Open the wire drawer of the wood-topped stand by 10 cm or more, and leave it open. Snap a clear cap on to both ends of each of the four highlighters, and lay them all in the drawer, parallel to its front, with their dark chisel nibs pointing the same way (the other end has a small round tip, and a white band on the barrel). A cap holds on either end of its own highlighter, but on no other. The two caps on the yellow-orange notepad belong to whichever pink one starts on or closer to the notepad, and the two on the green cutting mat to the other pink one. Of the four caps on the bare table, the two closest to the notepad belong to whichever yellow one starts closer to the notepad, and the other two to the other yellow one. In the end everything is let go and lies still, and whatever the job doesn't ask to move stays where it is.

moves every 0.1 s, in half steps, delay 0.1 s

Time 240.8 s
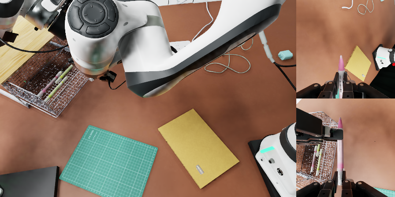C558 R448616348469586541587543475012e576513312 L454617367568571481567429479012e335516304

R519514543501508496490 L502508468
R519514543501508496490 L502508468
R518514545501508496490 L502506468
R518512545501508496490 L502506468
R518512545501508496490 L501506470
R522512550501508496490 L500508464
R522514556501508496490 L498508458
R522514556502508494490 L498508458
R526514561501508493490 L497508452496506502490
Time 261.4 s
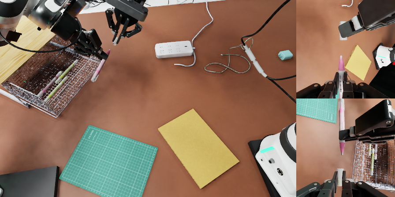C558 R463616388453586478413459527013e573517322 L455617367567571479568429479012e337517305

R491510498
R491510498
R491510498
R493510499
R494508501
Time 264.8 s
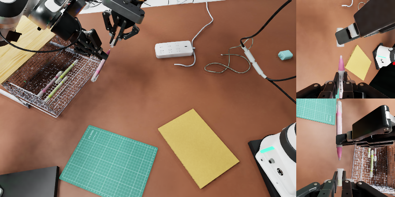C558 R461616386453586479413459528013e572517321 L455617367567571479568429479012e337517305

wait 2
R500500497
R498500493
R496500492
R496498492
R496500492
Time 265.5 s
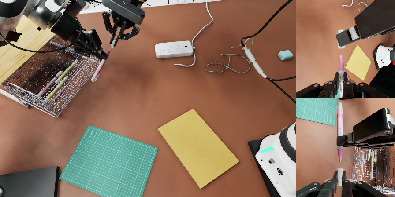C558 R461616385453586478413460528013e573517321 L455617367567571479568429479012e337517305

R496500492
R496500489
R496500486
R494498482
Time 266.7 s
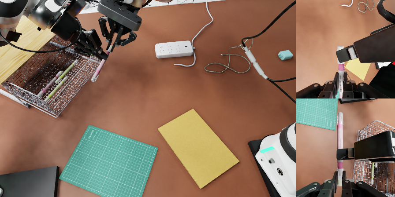C558 R459617378454586478413460527013e573516319 L456617367567571479568429479012e337517305

R492496481 L505498517
R491496475 L507498521
R490496471 L507498526
R488494470 L508498532
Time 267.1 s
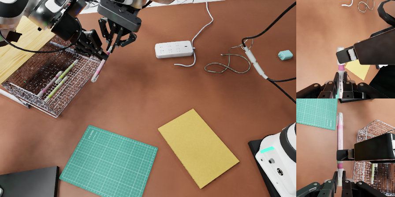C558 R459617377454586479413460528013e574516319 L456618367567571478568429479012e337517306

R490492471 L509496530
R488490470 L508494529
R486490469 L508492529
R486488469 L506492528
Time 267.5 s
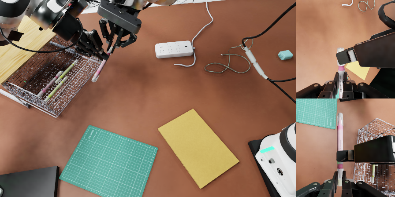C558 R459618377454586480413460528013e574515318 L456618368567571478568430478012e337517306

R486490469 L506492528
R486490469 L506492528
R486490469 L506492528
R486490469 L506492528
R490490474 L504492518
R492490478 L501492508
R494492482 L499492502
R496492486 L497492498
R497494488496498499528 L497494498
R499496489496498499528 L498496499
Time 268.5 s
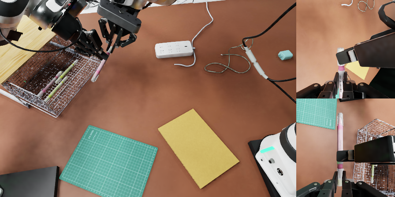C558 R459617377453586480413459528013e574515318 L456618367567571478567430478012e337517306

R500498490496498499527
R501498493496498499518
R501498493496498499509 L504498498
R499498494 L505498497
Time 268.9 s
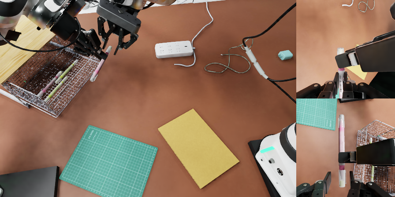C558 R459617377453586480413459528040e574515318 L455618368567571478568429479012e336517306

L505498497
hold
R498498503
R496498505
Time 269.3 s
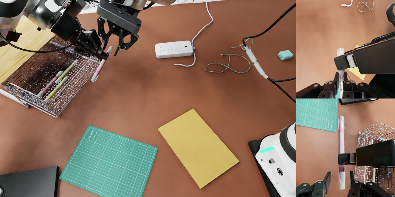C558 R459617375454586478412460528040e574515318 L456617367568571478567429479012e336517306

R496498505
R495498503
R505484509
R513472516
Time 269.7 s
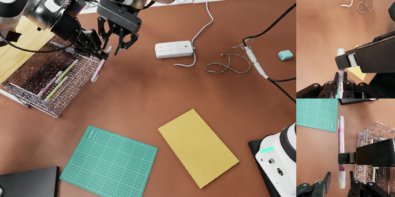C558 R459616376454586478413460528040e574515318 L455617367568570479567429479012e336517305

R536454516
R556440513
R552448508
R566456491 L484506510502502504490
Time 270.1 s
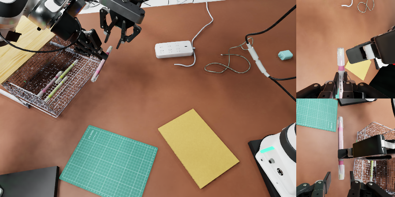C558 R462610379453586478413460528040e578514318 L455617367567571479567429479012e336517305

R581466475 L468512521505502509490
R571484472 L469512519504502508490
R569488468 L450520532508504516490
R566490468 L433526539508508522490
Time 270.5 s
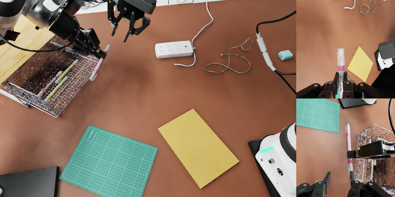C558 R470604378453585478413460528040e585510315 L453618369566572481569431479012e337516304

R558494472 L435524538508508522490
R553494475 L430522544507508523490
R547496479 L427522547507508526490
R545498482 L422524550508508529490
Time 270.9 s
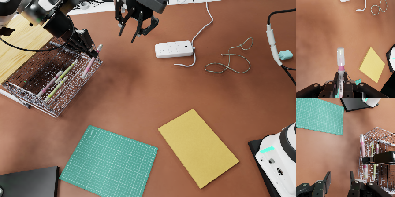C558 R476602374453585477413460528040e592508313 L443622375559579484575439474012e339515303

R537500486 L442518538504506524490
R531502489 L442518538504504524490
R527502491 L438522540506504525490
R523504493 L426528546506506528490
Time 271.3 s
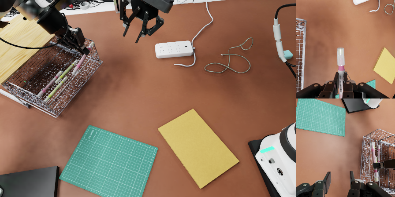C558 R479601373453585477413460528040e595507312 L435625381551585486579447469012e340515302

R522504495 L441522535503504522490
R518506496 L439522536501504524490
R517506498 L435526538503504525490
R514506498 L424532544505504529490
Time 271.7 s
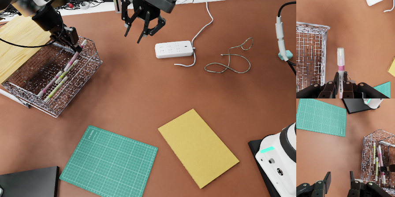C558 R480600372453585477413460528040e597507311 L424628388540591490584459465012e341515303

R514506498 L441526533501504524490
R511504499 L442538531501504524490
R506502499 L442552531502504527490
L438568533502504530490
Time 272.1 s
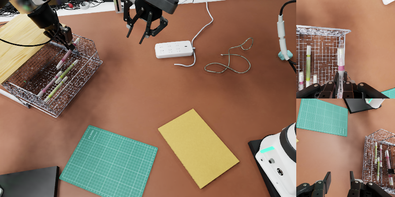C558 R482601372454586477412461528040e598507311 L415631394529595494588471462012e341515304

L455588525502504530490
R496502502 L474606517502504527490
R496502502 L490614510501504524490
L501622506501504524490
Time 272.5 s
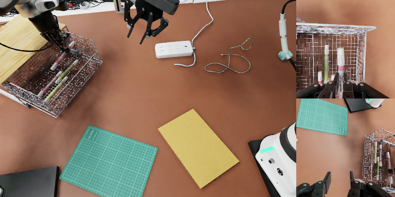C558 R482601371454586478413460528040e598507310 L407637398516599498590485459012e343517307

L505622504503504522490
L505608504501504518490
L505600504499504514490
L502590504499502512490
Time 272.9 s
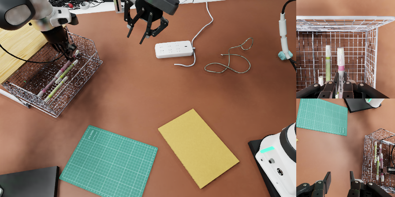C558 R482601372454586478413460528040e598507310 L407650398505600501590496457012e345521313

L499584507500502510490
L499574504498500509490
L502570501498500506490
L502566501
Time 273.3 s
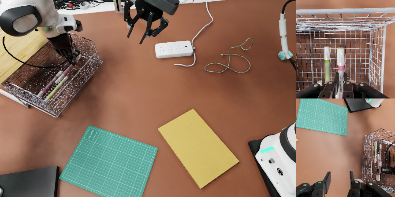C558 R482601372454586478413460528040e598507310 L407657398500600502590501457012e347524318

L500564500
L501564498
L501562498
L501562498
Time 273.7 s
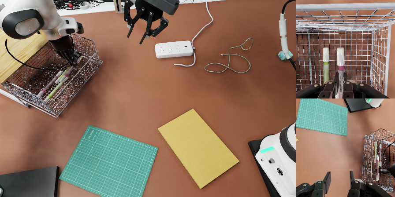C558 R482601372454586478413460528040e598507310 L407660399500600503590501457012e347525319

L501562498
L501558496
L501554496
L501548496
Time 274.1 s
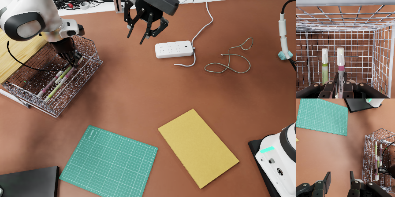C558 R482601372454586478413460528040e598507310 L407662399500600503590501457012e347527321

L501546496
L501544496
L499546494
L502542494
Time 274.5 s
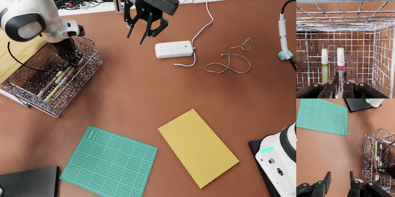C558 R482601372454586478413460528040e598507310 L407664399499600503590502457012e347528321

L502530497
L502516501
L499502504
L498494503
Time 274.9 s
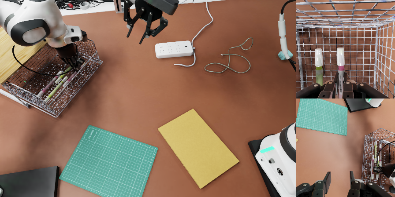C558 R482601372454586478413460528040e598507310 L407669398499600501590501456012e347530324

L497496500
L498496499
L498496496
L498496496
L498496496
L498496496
L498496496
L498496496
L498496496
L498496496
L498496496
L498496496
L498498496
L498498496
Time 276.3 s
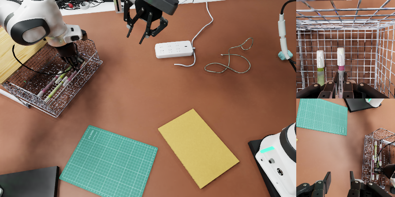C558 R482601372454586478413460528040e598507310 L407668399499600501590502456012e347530324

L498500496
L498500496
L500500497498500499514
L501500498498500499509
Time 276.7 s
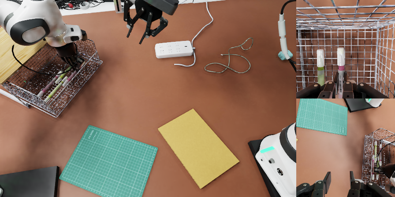C558 R482601372454586478413460528040e598507310 L407668399499600501590502456012e348530324

L500500500498500499509
hold
hold
hold
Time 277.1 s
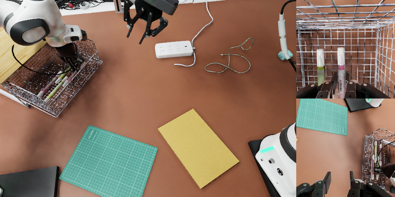C558 R482601372454586478413460528040e598507310 L407668399499600501590502456021e347530324

hold
hold
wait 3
L501480498
L501460498
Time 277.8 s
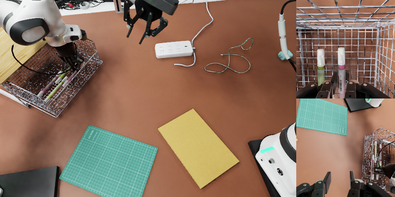C558 R482601372454586478413460528040e598507310 L407668399499600501590501457021e347530324

L500424500502502504539
L496394502504502508539
L494362501507502511536
L493342499507502513526
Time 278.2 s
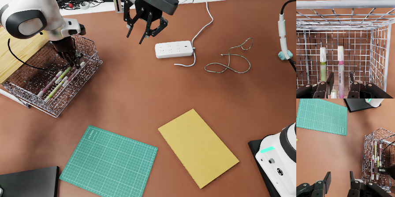C558 R482601372454586478413460528040e598507310 L408659398499600500590501457038e347526319

L484346475507502513517
L478354450507502513507
L473390428507502513500
L466424417507502513500
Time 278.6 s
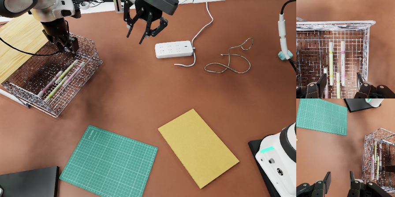C558 R482601372454586478413460528040e598507310 L409637395494600502590506457060e350517305

L463454425507502511500
L464468433505500509500
L467474446507500508500
L471476456508500506500
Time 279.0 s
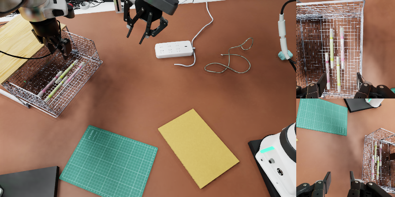C558 R482601372454586478413460528040e598507310 L407630384490599503589510456059e354510291

L478478470506502505500
L483480476508502503500
L486482482506502502500
L490484484506502502500
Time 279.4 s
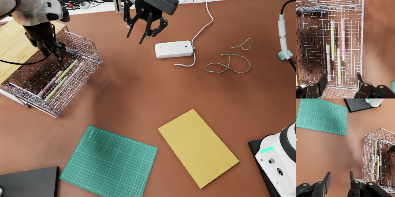C558 R482601372454586478413460528040e598507310 L404628377488599504589513457059e358508280

L493484487506502502500
L495484491506502502500
L496484489506502502500
L497484488506502502500
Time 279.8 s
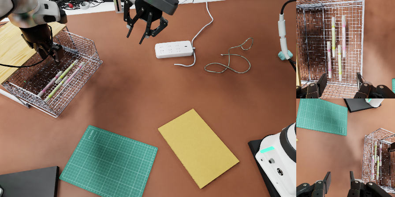C558 R482601372454586478413460528040e598507310 L402627375487599504589514457059e359508276

L499484492
L501486496
L503488500
L503490502
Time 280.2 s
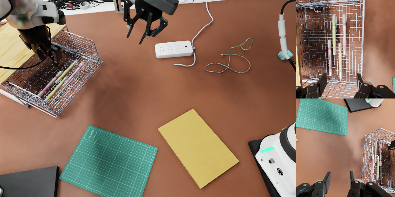C558 R482601372454586478413460528040e598507310 L401626373486599505589515457059e360508273

L503490502
L503492502
L503494502
L500496503
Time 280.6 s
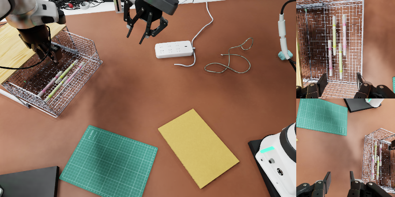C558 R482601372454586478413460528040e598507310 L402625373485599506589516457059e361508272

hold
hold
hold
hold
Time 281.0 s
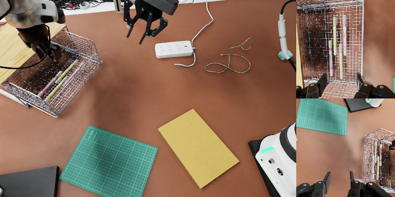C558 R482601372454586478413460528040e598507310 L402625373485599507589516457059e361508271

L503502502
L503502502
L503502502
hold
hold
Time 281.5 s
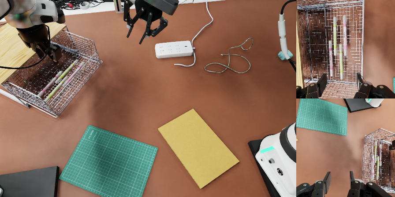C558 R482601372454586478413460528040e598507310 L402625373486599507589516457059e361508271

hold
hold
hold
hold
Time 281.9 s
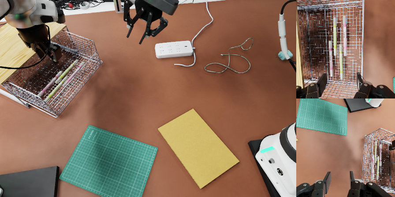C558 R482601372454586478413460528040e598507310 L402625373486599507589516457059e361508271

hold
hold
hold
hold
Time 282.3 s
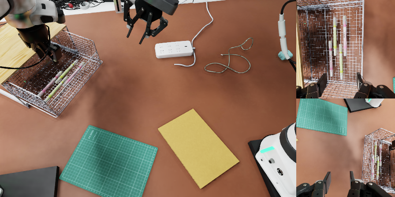C558 R482601372454586478413460528040e598507310 L402625373486599507589516457059e361508271

hold
hold
hold
hold
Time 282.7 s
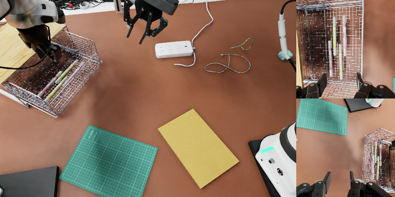C558 R482601372454586478413460528040e598507310 L402625373486599507589516457059e361508271

done
